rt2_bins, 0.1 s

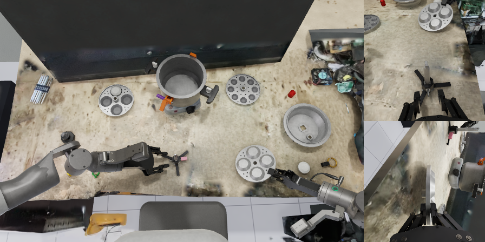R 269 -272 49, 46 75 -48, 25 41 88, 8. L 309 56 44, 12 -86 -50, -99 -14 1, 32. Camera 146 0 849, 34 0 -94, 0 -100 0

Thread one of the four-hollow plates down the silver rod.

0 128 128 134 128 128 128 255 128 128 128 128 128 128 145
